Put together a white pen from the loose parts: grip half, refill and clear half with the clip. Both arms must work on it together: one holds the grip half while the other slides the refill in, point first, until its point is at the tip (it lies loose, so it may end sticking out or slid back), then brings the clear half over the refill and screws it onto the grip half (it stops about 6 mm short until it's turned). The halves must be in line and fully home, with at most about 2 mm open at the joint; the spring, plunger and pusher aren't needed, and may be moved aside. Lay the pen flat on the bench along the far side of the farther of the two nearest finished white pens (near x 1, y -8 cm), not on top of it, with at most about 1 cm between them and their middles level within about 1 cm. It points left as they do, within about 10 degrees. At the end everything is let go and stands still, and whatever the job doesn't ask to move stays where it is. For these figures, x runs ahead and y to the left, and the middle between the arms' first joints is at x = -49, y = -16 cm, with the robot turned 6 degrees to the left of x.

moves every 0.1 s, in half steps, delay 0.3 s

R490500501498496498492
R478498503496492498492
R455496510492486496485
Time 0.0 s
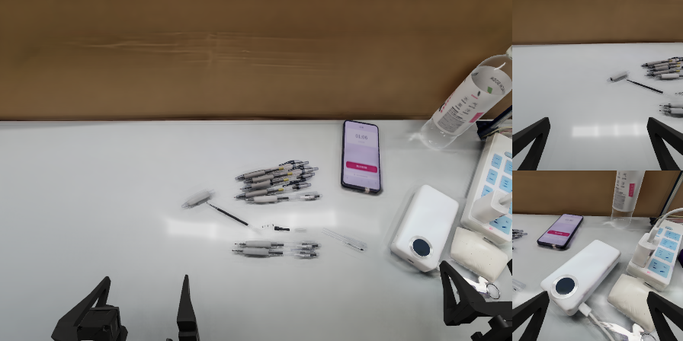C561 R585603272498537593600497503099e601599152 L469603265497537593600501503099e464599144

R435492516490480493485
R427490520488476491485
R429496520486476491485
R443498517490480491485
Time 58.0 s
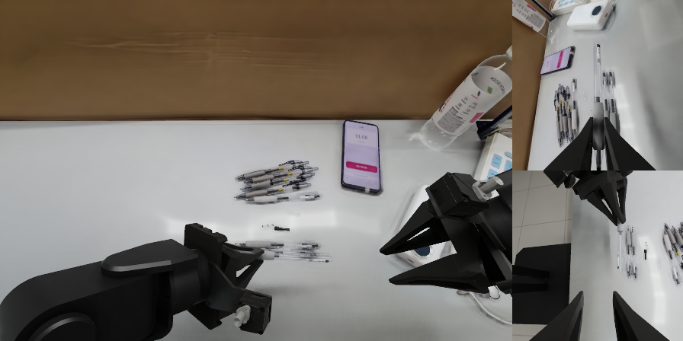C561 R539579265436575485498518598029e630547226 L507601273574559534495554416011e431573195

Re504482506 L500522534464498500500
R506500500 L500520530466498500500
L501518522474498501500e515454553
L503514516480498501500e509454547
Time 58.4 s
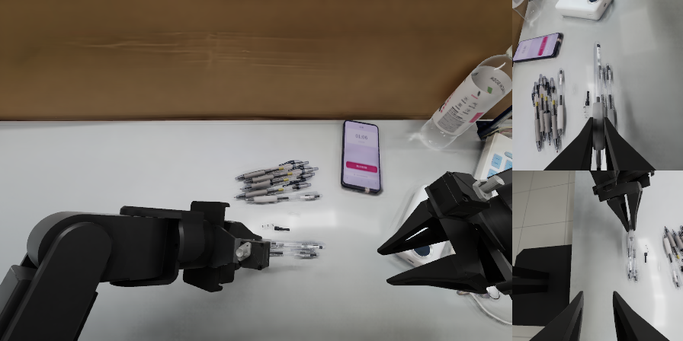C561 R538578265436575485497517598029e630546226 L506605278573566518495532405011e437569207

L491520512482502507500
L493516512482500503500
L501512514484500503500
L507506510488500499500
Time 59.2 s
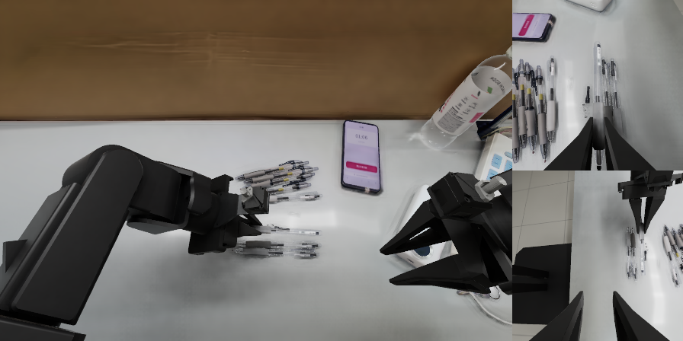C561 R539579265436575485498517599029e630545226 L507610284573568499494505400011e444556222

hold
hold
L504498500
hold
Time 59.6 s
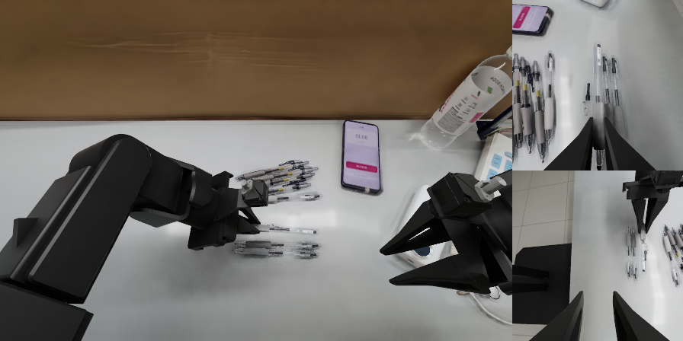C561 R539579265436575485498517598029e630545226 L506611285572569496494501400011e446551226

hold
L506506502500496498508
L508514504498494496500
L512524503498492494500
L508534500498492498500
L504530494496494498500
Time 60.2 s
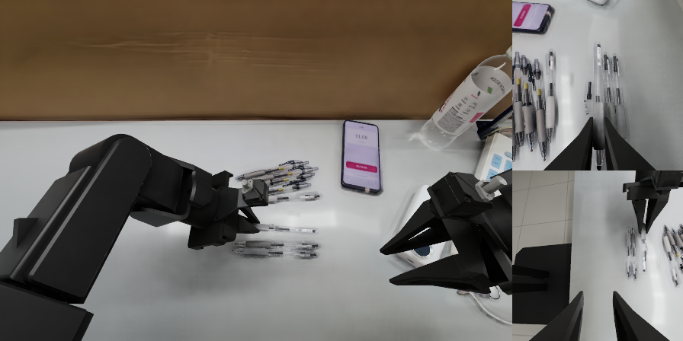C561 R539578265436575485498517599029e630545226 L506612285572569497495501400011e447551226

L500528494
L500522496e506492506
L500520496e506490508
L492518494
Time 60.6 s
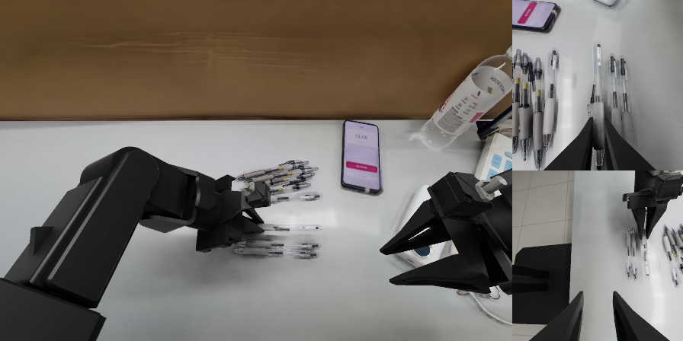C561 R539578265436575485498517599029e630545226 L508615286574567501500501400011e448553226

L490510501
L496504502
L494508500
L494508498
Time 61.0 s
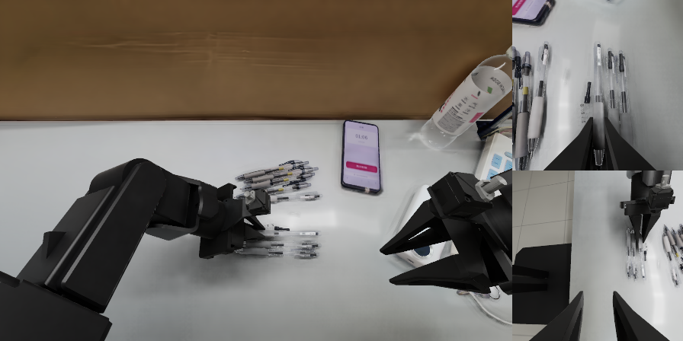C561 R539578265436575485498517599029e630545226 L509619285575566500500500400011e449552227

L494506500
L494504500
L494506500
L496506500
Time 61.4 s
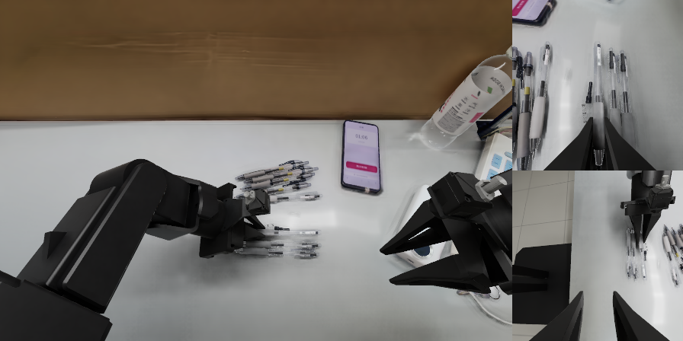C561 R539578265436575485498517599029e630545226 L509619285575566500500501400011e449552227

L496506500
hold
hold
hold
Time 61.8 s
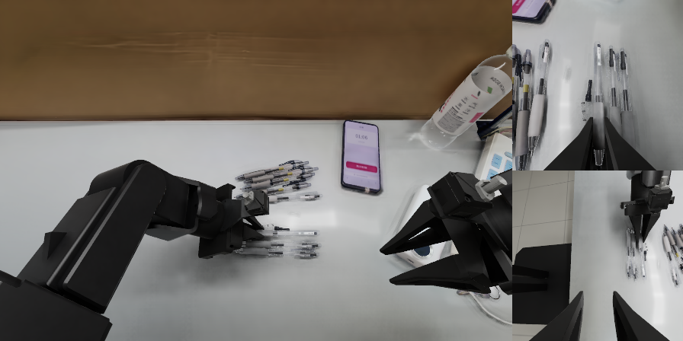C561 R539578265436575485498517599029e630545226 L508620285575566500500500400011e449552227

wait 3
L502498502500500500514
hold
L500498502500500500496
L498498504500500500495
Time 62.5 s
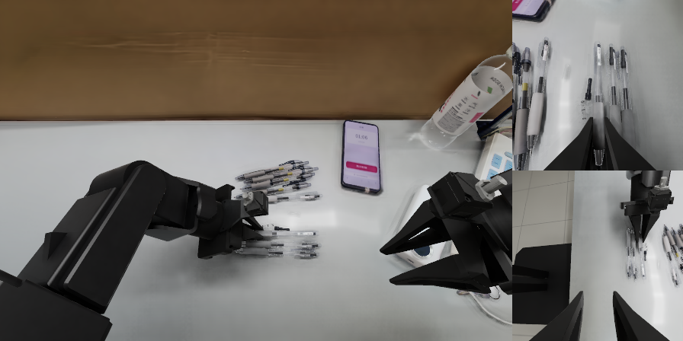C561 R539578265436575485498517599029e630545226 L508620285574567500500500400013e449552227

L498498504500500500495
L500496504
hold
hold
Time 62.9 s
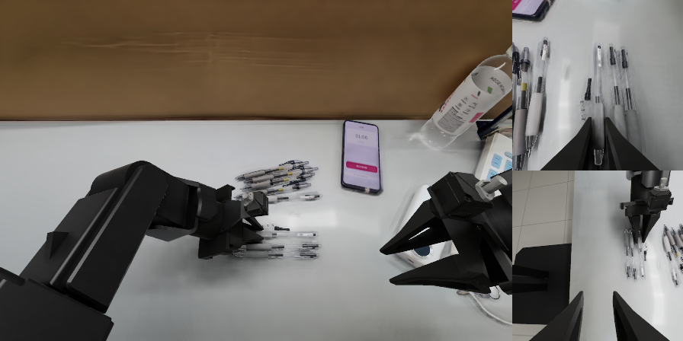C561 R539578265436575485498517599029e630545226 L508621285575567500500500400014e450552227

L508490500500500492500
L516482501501500486500
L518476501501500482500
L520472499501500478500
L506476498501500488500
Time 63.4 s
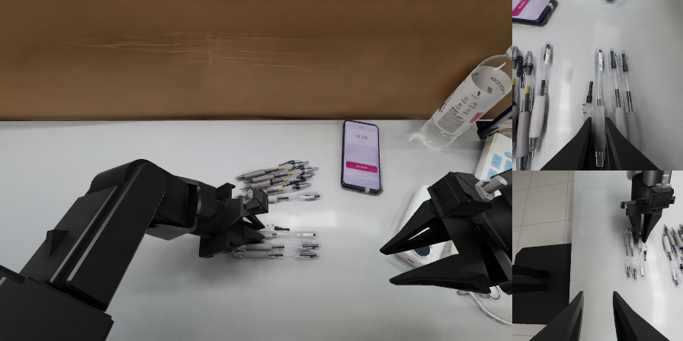C561 R539578265436575485498517599029e630545226 L509619285577564500500500400014e450552227

L494480498
L480464497
L466448500
L438452503
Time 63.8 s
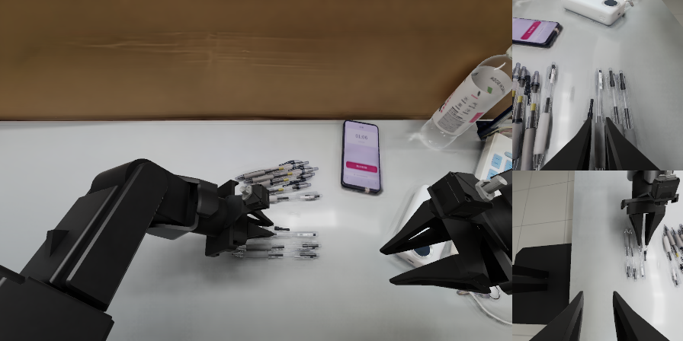C561 R539578265436575485498517599029e630545226 L513615285582557500500500400014e449552227

L432462504
L440468503e456464494
L462476504e470468500
L462490498
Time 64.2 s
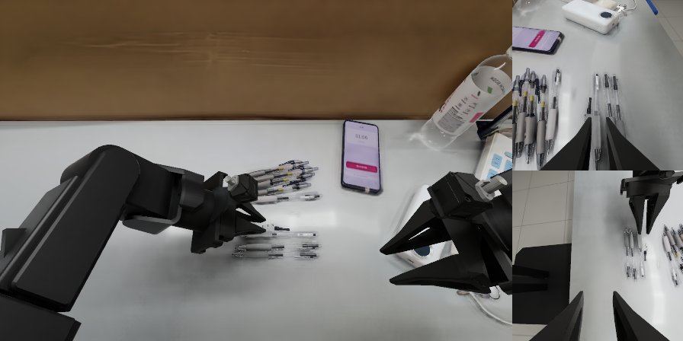C561 R539578265436575485498517599029e630545226 L507607285583556499499499400014e444550225

L468494496
L464496496
L464492500
L470492500
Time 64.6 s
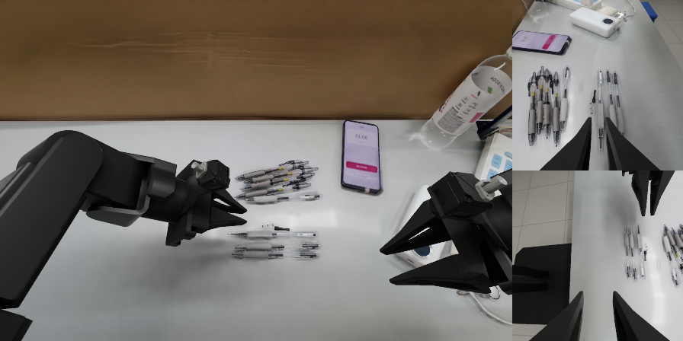C561 R539578265436575485498517599029e630545226 L500602286584554500500500400014e439546225

L476492499e484476501
L476494497500500502526e484474501
L470496496500500504526
L472496498500500502515
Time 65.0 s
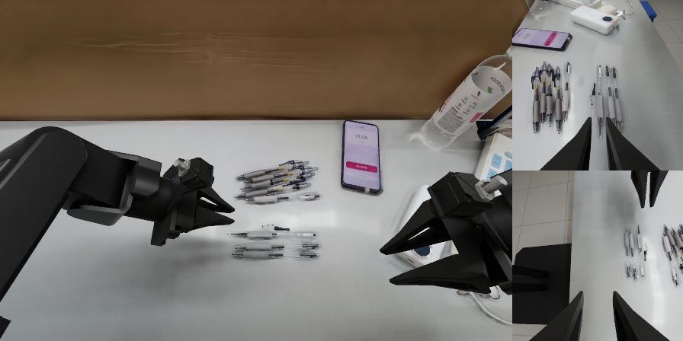C561 R539578265436575485498517599029e630545226 L496601286584554500500500400014e436544224

L480500497
L484502499
L488500499
L488502499
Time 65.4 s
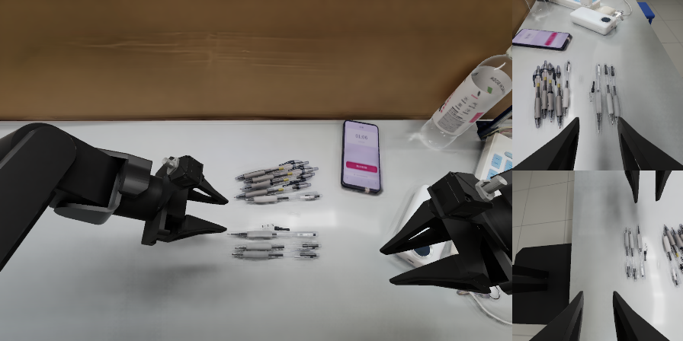C561 R539578265436575485498517599029e630545226 L494600285584554500499500400039e435540225

L488500499
L488500499
L490500499
L494500500
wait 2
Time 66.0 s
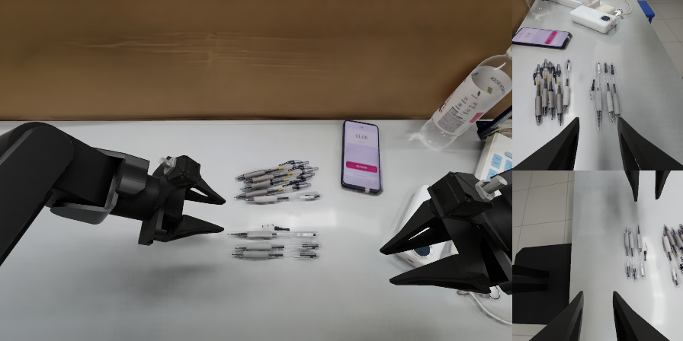C561 R539578265436575485498517599029e630545226 L493600285584555500500500400039e435540225

hold
L508508502500500502495
L516514505500500504495
L538532510500500508495
L557544515499500510495
L564536507498502506495
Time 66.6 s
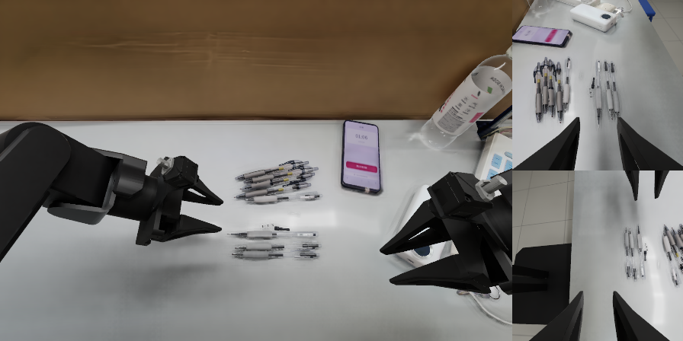C561 R539578265436575485498517599029e630545226 L492600285583556500500500400036e435540225

L558542505498502508495
L546546508500498508495
L532546504498498508495
L530542498496500504495e545502518
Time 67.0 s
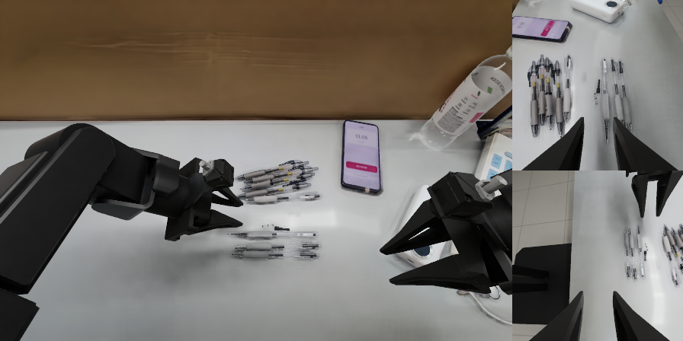C561 R539578265436575485498517599029e630545226 L501606289579561501500501400029e442542229

L524546495496502504495e545500518
L512534495496502504495
L508520502500498500495
L508516502500498498495
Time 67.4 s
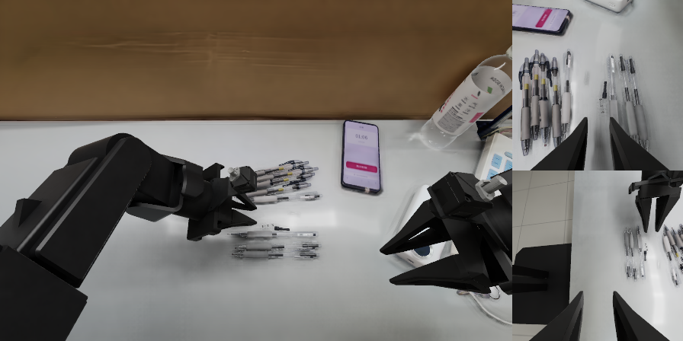C561 R539578265436575485498517599029e630545226 L505612290577564502501502400022e449543231

L508520498498500500495
L510520495498500502495
L510516493500500502495
L510510493500500498495
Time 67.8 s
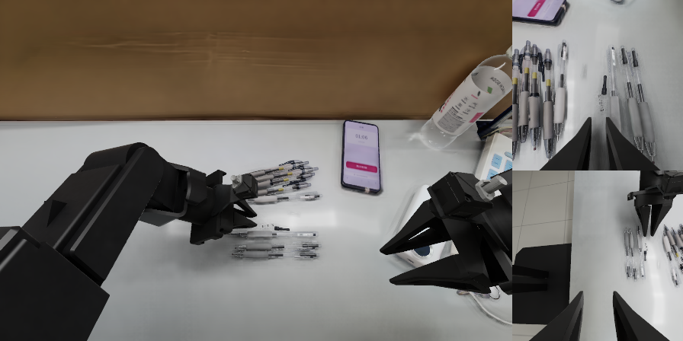C561 R539578265436575485498517599029e630545226 L505617290576565501501501400014e453543233

L515506485498502496495
L513508481
L513504479
L505504480
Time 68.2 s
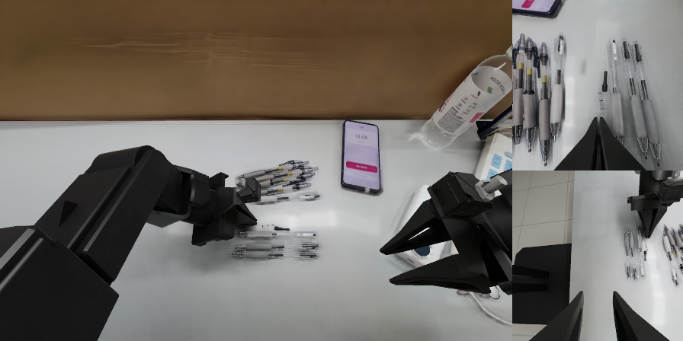C561 R539578265436575485498517599029e630545226 L506620290574567501500501400001e455544233

L505504484
L509504488
L511504491
L508504492
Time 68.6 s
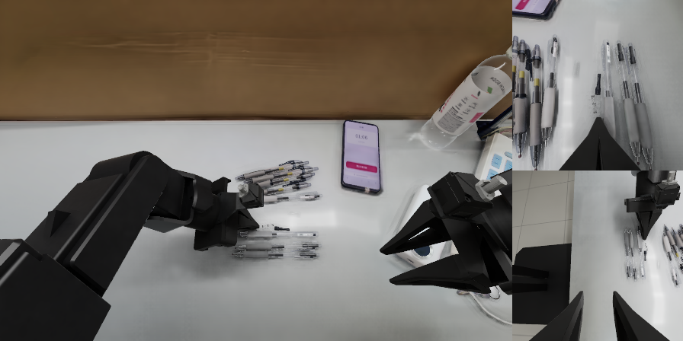C561 R539578265436575485498517599029e630545226 L506620288574567501500501400000e452545231

L508504492
L506506492
L506506492
L504504496
hold
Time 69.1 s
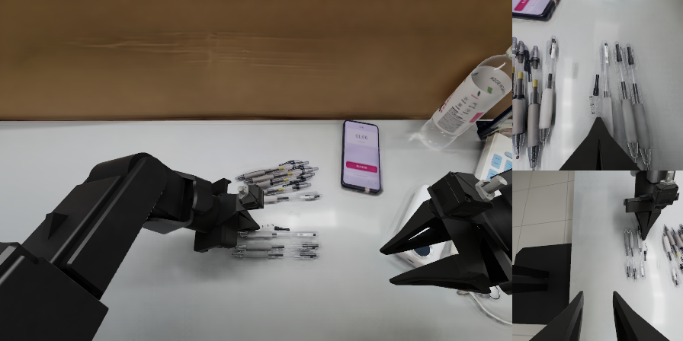C561 R539578265436575485498517599029e630545226 L507620287575567500500501400000e451546231

hold
hold
L502498498
L500498496
